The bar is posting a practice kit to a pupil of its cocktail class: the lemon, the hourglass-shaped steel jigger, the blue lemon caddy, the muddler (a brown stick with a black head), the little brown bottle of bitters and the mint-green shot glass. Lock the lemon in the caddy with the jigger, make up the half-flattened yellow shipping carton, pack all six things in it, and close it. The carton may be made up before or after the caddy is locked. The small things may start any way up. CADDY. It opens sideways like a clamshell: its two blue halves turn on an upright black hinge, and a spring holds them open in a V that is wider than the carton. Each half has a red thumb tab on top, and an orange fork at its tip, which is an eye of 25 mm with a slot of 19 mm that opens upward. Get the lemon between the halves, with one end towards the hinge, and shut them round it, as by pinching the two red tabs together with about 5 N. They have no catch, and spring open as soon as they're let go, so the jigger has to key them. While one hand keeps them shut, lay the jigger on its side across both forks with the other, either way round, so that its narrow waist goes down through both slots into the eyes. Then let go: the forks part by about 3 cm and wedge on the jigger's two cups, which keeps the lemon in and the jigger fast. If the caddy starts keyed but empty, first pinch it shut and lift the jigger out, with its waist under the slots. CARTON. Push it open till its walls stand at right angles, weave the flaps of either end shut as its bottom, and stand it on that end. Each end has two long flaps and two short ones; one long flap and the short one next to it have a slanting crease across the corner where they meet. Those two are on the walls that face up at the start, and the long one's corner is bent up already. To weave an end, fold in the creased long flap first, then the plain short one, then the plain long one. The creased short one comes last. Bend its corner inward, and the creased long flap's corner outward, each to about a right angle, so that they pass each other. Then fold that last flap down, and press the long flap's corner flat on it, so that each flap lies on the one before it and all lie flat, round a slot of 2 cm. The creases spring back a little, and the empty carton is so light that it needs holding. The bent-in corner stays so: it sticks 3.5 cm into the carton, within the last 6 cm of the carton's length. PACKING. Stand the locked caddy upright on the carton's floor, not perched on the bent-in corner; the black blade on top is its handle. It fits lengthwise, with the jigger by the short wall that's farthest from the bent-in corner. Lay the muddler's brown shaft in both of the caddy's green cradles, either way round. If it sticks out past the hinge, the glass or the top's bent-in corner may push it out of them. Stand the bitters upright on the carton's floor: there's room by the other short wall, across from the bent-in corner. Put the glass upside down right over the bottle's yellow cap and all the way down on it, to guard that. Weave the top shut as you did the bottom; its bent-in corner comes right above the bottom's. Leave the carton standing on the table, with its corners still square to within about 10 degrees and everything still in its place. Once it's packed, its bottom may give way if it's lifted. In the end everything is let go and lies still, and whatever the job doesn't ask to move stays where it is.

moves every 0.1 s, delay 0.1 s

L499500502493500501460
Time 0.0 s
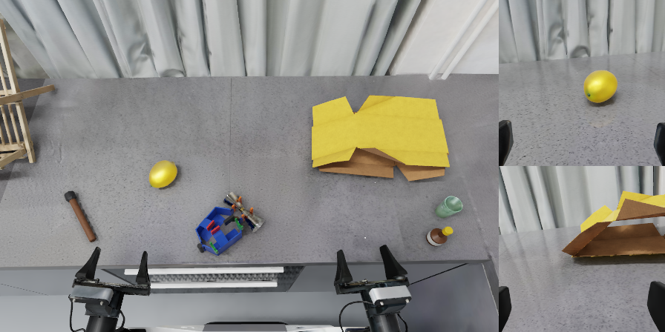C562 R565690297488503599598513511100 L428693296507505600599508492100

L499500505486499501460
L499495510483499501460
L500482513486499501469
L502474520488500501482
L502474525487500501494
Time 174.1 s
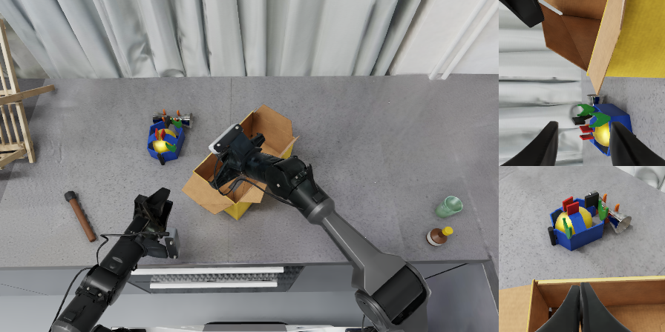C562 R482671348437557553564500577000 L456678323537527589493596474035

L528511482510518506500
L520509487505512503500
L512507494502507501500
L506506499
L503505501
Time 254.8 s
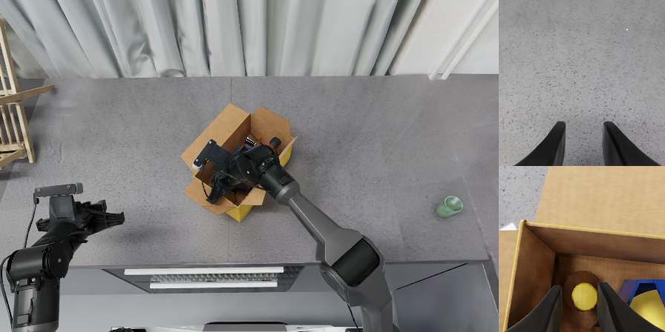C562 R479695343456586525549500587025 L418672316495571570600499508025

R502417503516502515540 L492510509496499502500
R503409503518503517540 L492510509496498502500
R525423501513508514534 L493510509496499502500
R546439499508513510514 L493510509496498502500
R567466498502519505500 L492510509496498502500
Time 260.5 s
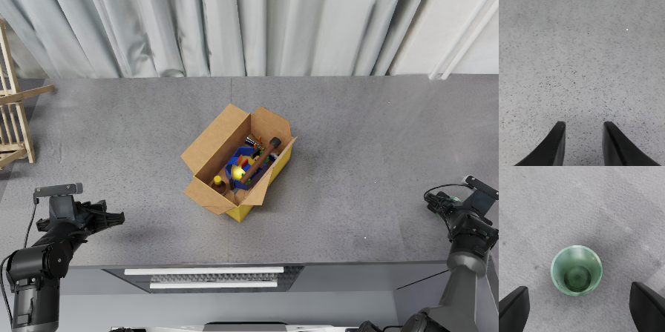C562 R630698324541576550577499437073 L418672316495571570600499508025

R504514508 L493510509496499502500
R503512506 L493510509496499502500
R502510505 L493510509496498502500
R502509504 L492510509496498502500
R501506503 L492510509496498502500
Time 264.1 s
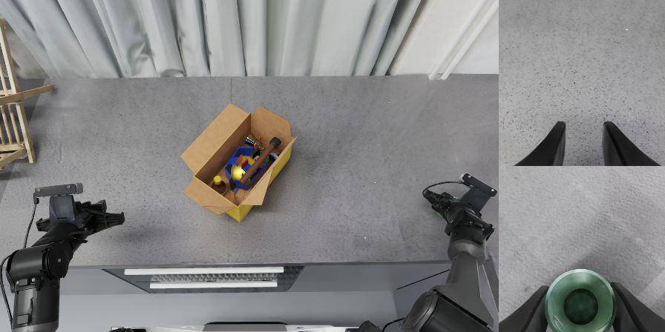C562 R634706329541576550578500437042 L418672316495571570600499508025

R497500499 L492510509496499502500
R498500499 L492510509496499502500
R498500499 L492510509496499502500
R497500499 L493510509496499502500
R498499499 L493510509496499502500
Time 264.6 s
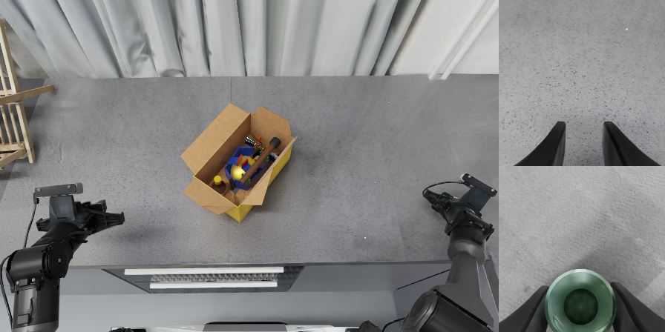C562 R634706329541576550578500437042 L418672316495571570600499508025

R498499499 L493510509496498502500
R497500499 L493510509496498502500
R498500499 L493510509496498502500
R498500499 L493510509496499502500
R498499499 L492510509496499503500
R496486499 L506506511500498496540
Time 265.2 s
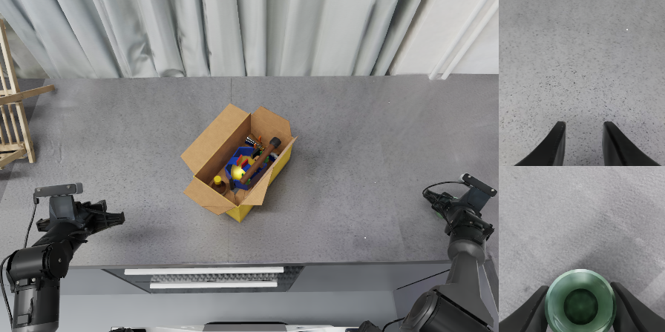C562 R634706329541576550578500437042 L418672316495571570600499509025

R494472499501501502500 L519503512503497489540
R472464499507502510500 L540495511506496477528
R451458499514503516500 L556488509507497469509
R428463500520504524500 L570482506504498460500
R415469500522503528500 L577479505500499456500
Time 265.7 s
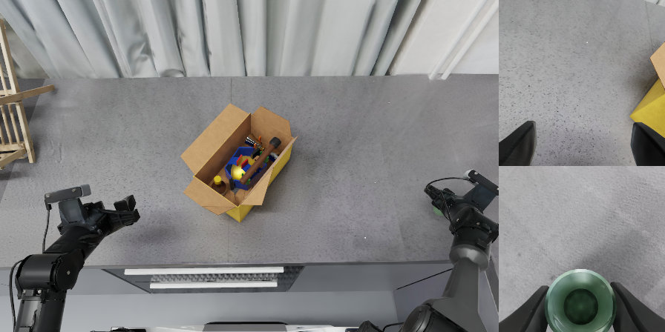C562 R623694328533576556574516435042 L437666316516562577594466508066

R408475499520501533500 L580478505494500454500
R407477498519499535500 L581475505491500454500
R406476498517496537500 L573476506487500459500
R405476497515494539500 L567479506485500464500
R404475496511491541500 L557484506485500471500
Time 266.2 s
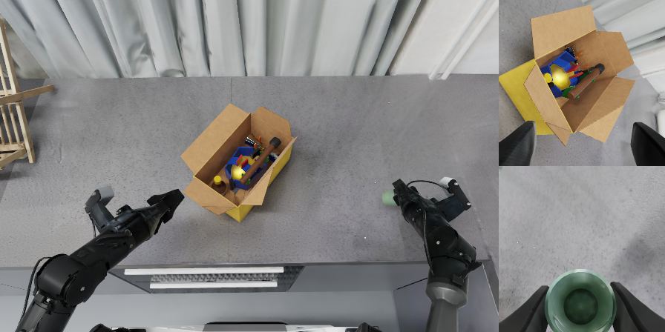C562 R590685327504568573558558443042 L465655312550549572560421512066

R403474495508488543500 L551487507485499475500
R402473493503485544500 L543487507487499480500
R401472491499482545500 L539489507488499483500
R400471488493479546500 L527495510492499490500
R400468486489477546500 L517500513496499495500
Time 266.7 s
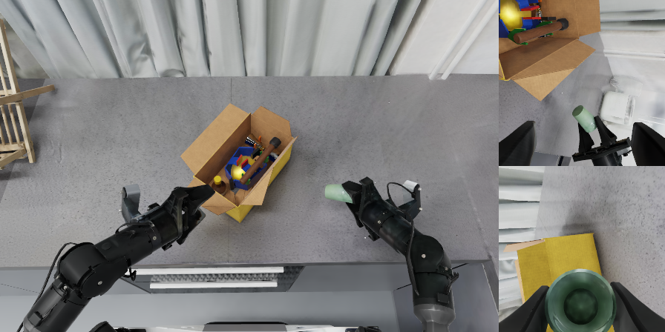C562 R554675325460552575526586455043 L482649309566542562531409529066

R402466485485475545500 L510503515
R404465484481473544500 L508504515
R414466484481474539500 L507504516
R423467483481476535500 L506505516501498502500
R436470483483479529500 L506505516501498502500
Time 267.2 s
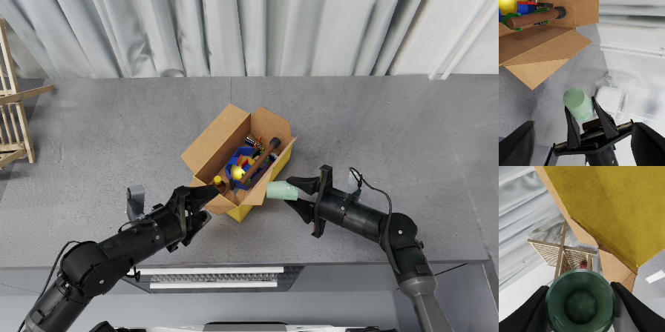C562 R519665323421533552496581442043 L484648308568541561527409532066

R443471482484480526500 L506505516501498502500
R452476482487482521500 L506505516501498502500
R458480482489483517500 L506505516501498503500
R470482482492486513500 L506505516501498503500
R480482482495488511500 L507505516502498503500
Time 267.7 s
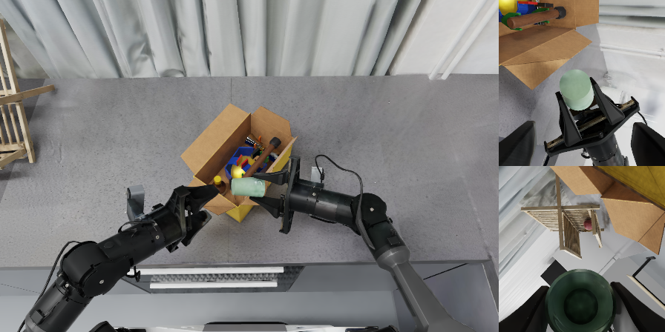C562 R502662322410524535490568428043 L484648308568541561527409532066

R486482481497490510500 L507505516502499503500
R488482481498490510500 L507505516502499502500
R488482481498490510500 L507505516501499502500
R489482481498491510500 L506505516
R489482481498491509500 L506506516501498503500
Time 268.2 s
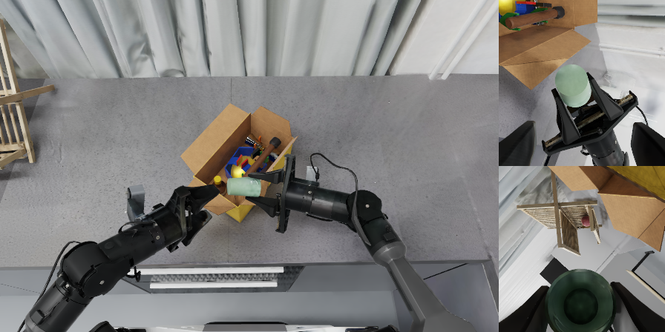C562 R501662323409524534490567426043 L484648308568541561527409531066

R489482481499491509500 L506506516501498503500
R489482481499491509500 L505506517501498503500
R489482481499491509500 L506506516501498503500
R490482481499491509500 L506506516501498503500
R490482481499491509500 L506506516501498503500
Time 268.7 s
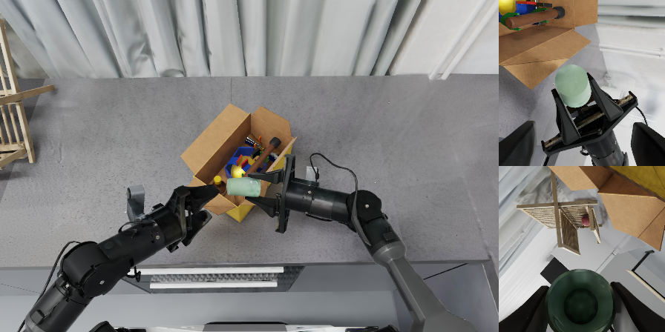C562 R501662322409524533490566426043 L484648308568541561527409532066

R491484483499492508500 L506506516501499503500
R491485484499492508500 L507506516501499503500
R491485484499492507500 L506506516501499503500
R492485484499492507500 L506506516501498502500
R492485484499492507500 L506506516501498502500
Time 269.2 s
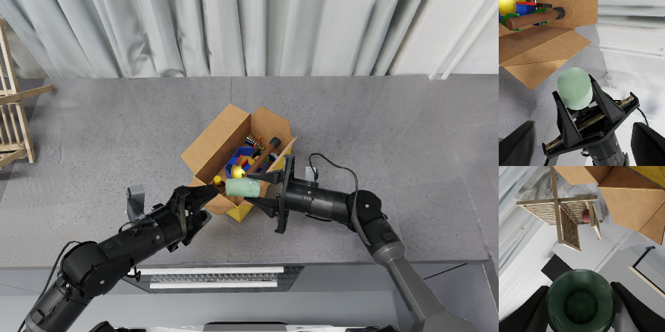C562 R500661322408522532490566426043 L484648308568541561527409531066

R492486484499492507500 L506506516501498502500
R492486485499493507500 L506506516501498503500
R492486485499493507500 L506506516501498503500
R492487485499493507500 L506506516501499503500
R492487485499493507500 L506506515501499503500
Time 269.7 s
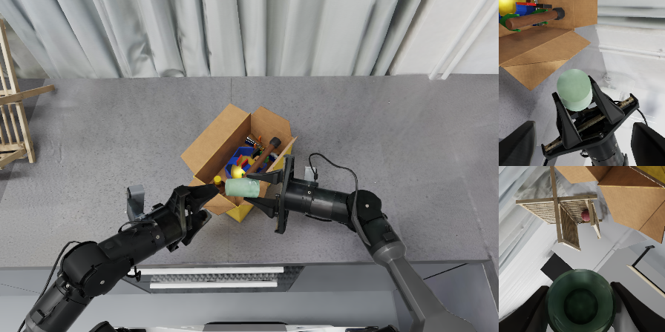C562 R500661322408522532490566426043 L484648308568541561527409531066

R493487485499493507500 L506506515501499503500
R493487485499493507500 L506506516
R493487486499493507500 L506506516501498503500
R493487485499493507500 L508509520501498503500
R493487485499493507500 L509511525500498504500
R493487486499493507500 L511516529500499502500
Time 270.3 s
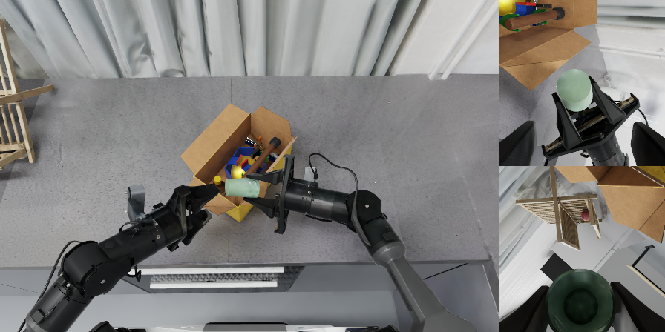C562 R500661322408522532490566426043 L485648308568541561527409531066

R493487485499493507500 L512519530499501499500
R493487485499493507500 L513522529499503496500
R493487486499493507500 L513526527498504496500
R493487486499493507500 L515525527498502498500
R493487485499493507500 L516521526
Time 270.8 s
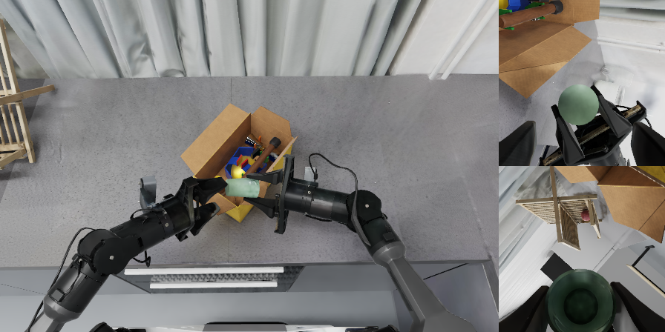C562 R500661322408522532490566426043 L488653314573538557524408531066

R493487485499493507500 L515519523
R493487486499493507500 L514517520
R493487486499493507500 L514515517499499502500
R493487485499493507500 L513514516
R493487485499493507500 L512512515
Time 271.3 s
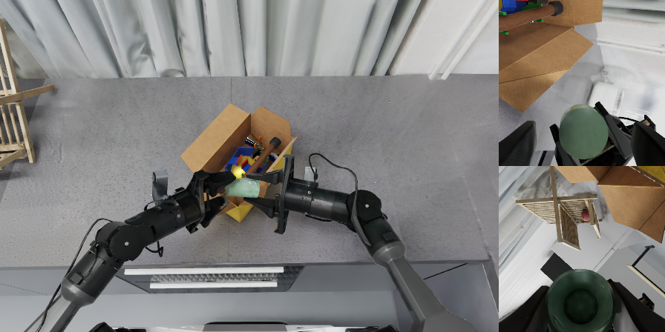C562 R500661322408522532490566426043 L492656319573537557523408531066

R493487486499493507500 L511511514
R493487486499493507500 L512511514
R493487485499493507500 L510509513
R493487485499493507500 L509508512500500502495
R493487486499493507500 L507507511500500502495
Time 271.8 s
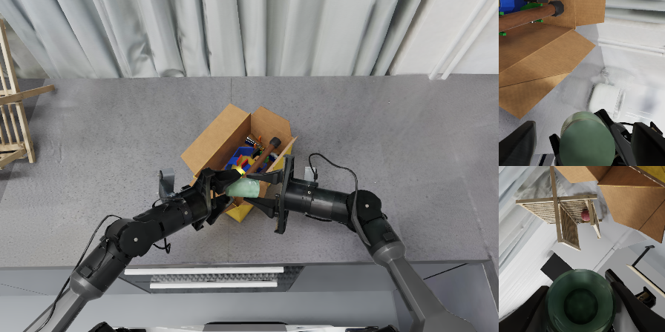C562 R500661322408522532490566426043 L494658321573538557523408532066

R493487486499493507500 L506506510500500502490
R493487485499493507500 L506506509500500502490
R493487485499493507500 L506507509500500502490
R493487486499493507500 L506507509500500502490
R493487486499493507500 L505507509500500502490
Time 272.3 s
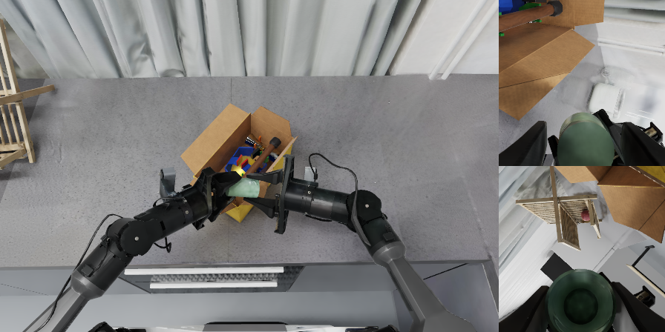C562 R500661322408522532490566426043 L495658321573537557523408531049

R493487485499493507500 L505507509499500502490
R493487485499493507500 L505508509499500502490
R493487485499493507500 L505508509499499502490
R493487485499493507500 L505508509499499502490
R493487486499493507500 L505508509499499502495
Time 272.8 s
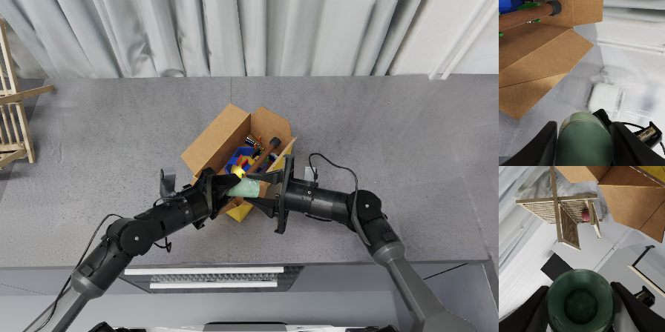C562 R500661322408522532490566426043 L495658321573537557523408530036

R493488486499493506500 L505508509499499501495
R493489486499493506500 L505508509499499501495
R493489486499493505500 L505509509498499502505
R493489486498494505500 L505509509
R494489486498494505500 L505509509
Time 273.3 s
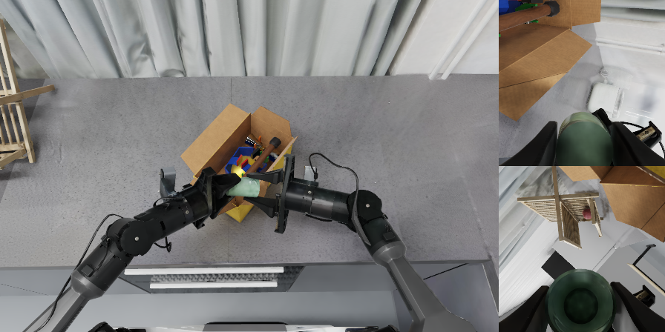C562 R500660322408521532490567426043 L495657321573537558523407530036

R494489487498494505500 L505510509
R494490487498494505500 L505509509
R494490487498494505500 L505509509
R494489487498494505500 L505509509
R494489487498494505500 L505509509
R494490487498494505500 L505510509
R493490486498494505500 L504509508
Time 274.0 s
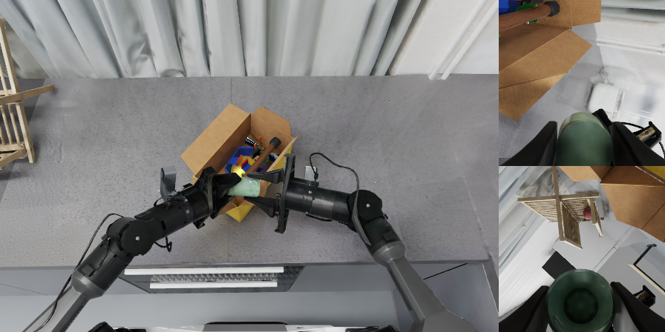C562 R500660322408521532489566426043 L495657322573537558524408530036

R492490485499493505500 L503508506
R492489485499493505500 L502508506
R492489485499493505500 L502508505
R492489484499493505500 L502508505
R492490484499493505500 L502508505
R492489484499493505500 L502508505
R492489484499493505500 L502508505
R491489484499493505500 L502508505
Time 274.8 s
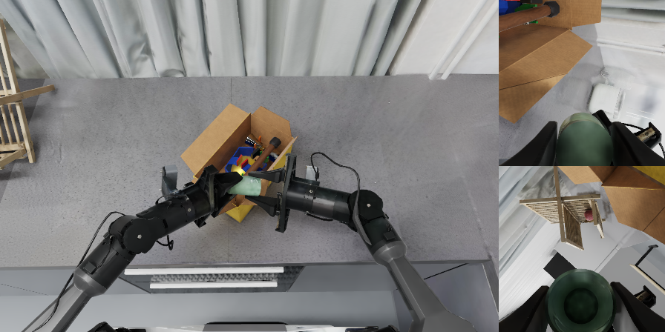C562 R501660323408521533488566426043 L496658322573538557524408530036

R491489483499492505500 L501507504
R491488483499492505500 L501506503
R490487482500492505500 L501506502
R490487482500492505500 L501505502
R490487482500492505500 L501506502
R490487482500492505522 L500505502
R490487482500492505522 L500505502
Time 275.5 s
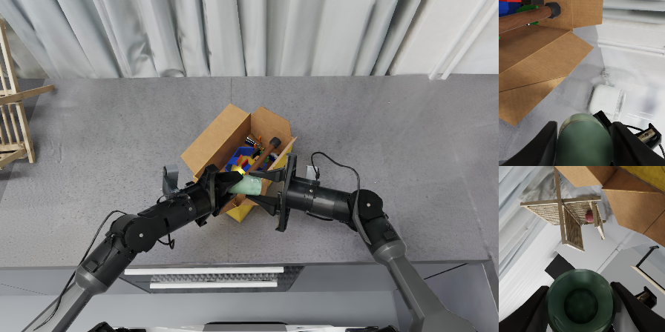C562 R500660322408521533488566425047 L496658323572538558524408531036

R494490486500494504512 L500503501
R500497496 L499498499
R503501502 L498497499
R503503504 L498497499
R503503504 L498496498
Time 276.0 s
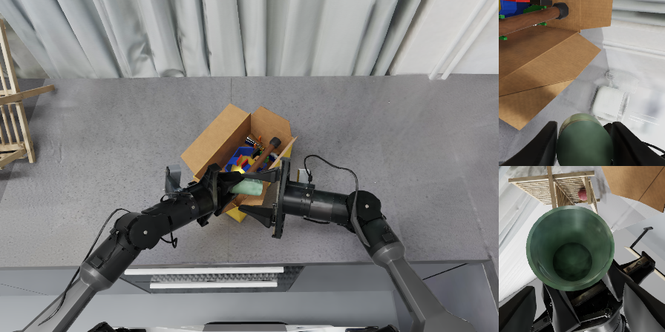C562 R497657317404516525491565425063 L496661324572540557524409534036

R503503504 L498496498
R512498497499500500500 L498496498
R522493490499498502500 L498496498
R540499493505503494500 L498496498
R554510499510508486500 L498496498
R559522506519513474500 L498496498
R560529509525515465500 L498496498
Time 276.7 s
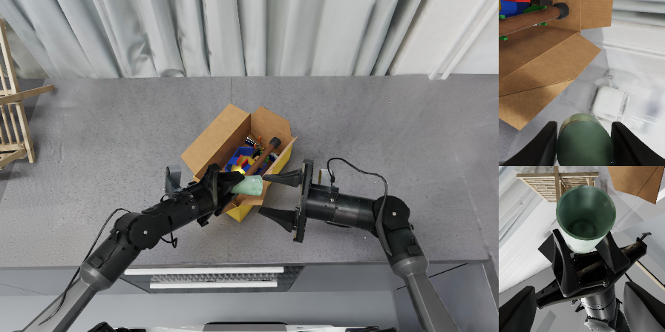C562 R510653314406518528493572431063 L496661324572540557524409534036

R559532513528514459500 L495497499508505506500
R561533517528514456500 L491497499513509512500
R564531521527513453500 L489500505517513521500
R568528523526512451500 L489501510519515526500
R573525524524510449500 L489502516522519532500
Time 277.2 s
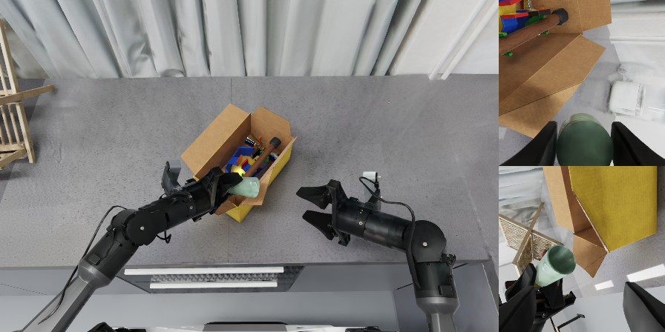C562 R530661313428548549534587464063 L494662325571544555540411520036

R576523524523509447500 L487505519523522536500
R578520524520506447500 L486507520523525538500
R579517523518505446500 L485507519522526538500
R574513522514503450500 L485507519520526537500
R570509520512502453500 L484508518519526536500
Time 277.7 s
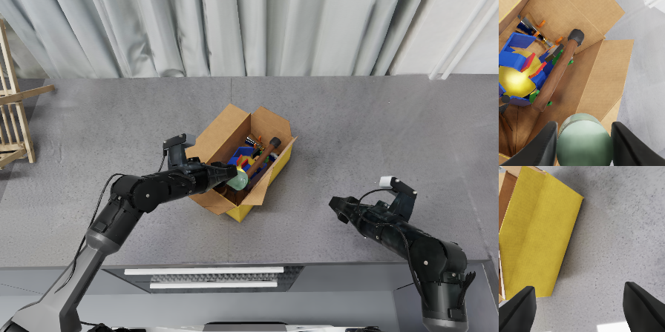C562 R554670314466570563583554485063 L490666334561564548578442478036

R562506519509501459500 L484508517516524533500
R556504518508501463500 L484508516514521530500
R550503517506501468500 L485507514511517525500
R546502516506501472500 L486506512509514522500
R535499517506501479500 L488503510508512519500
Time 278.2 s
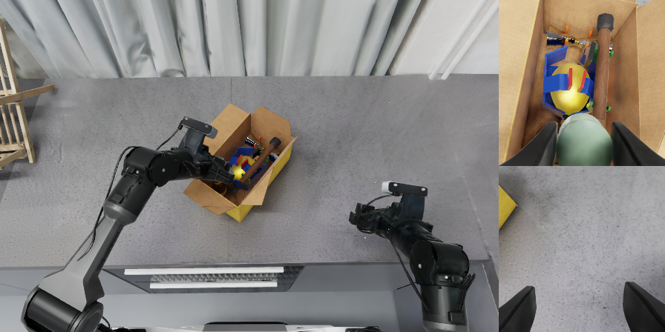C562 R570673314494576564599514493063 L485673342544579543582483446036

R528497518507502485500 L490501508507510517500
R524495518507503489500 L493497503505507511500
R522495518507504491500 L495493499504504505500
R521495518507504491500 L496490497503502502500
R521495518507504492500 L496488496503502501500
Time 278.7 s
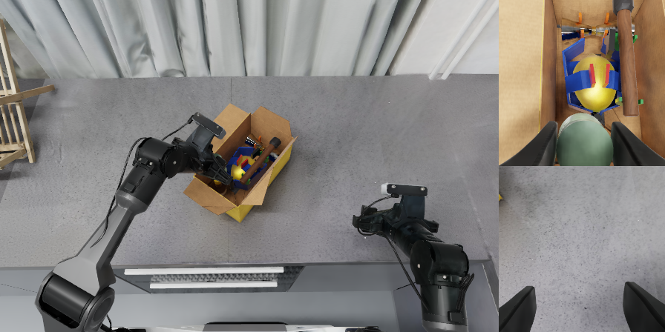C562 R572674314498577564600506495063 L483677346535584542578499437036

R521495518507504492500 L496488496503501501500
R521495518507504492500 L496488496
R520495518507504492500 L497488496
R520495518507504492500 L497488496
R520495518507504492500 L497488496
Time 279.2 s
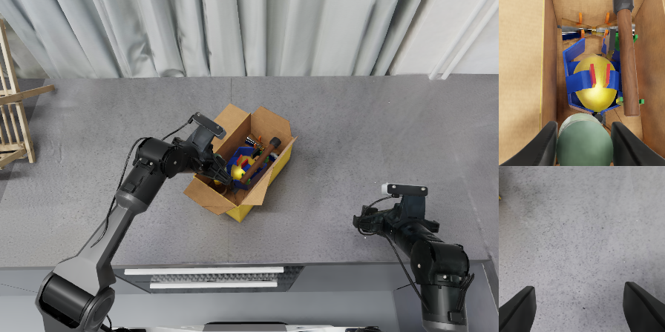C562 R573674314499577564600506495063 L483677346535584542578500437036

R520495518507504492500 L496488495
R520495518507504492500 L496488495
R518496517507504493500 L496489495
R516496516506504494500 L496489495
R516496516506503494500 L496489496
R515496515506503494500 L496489495
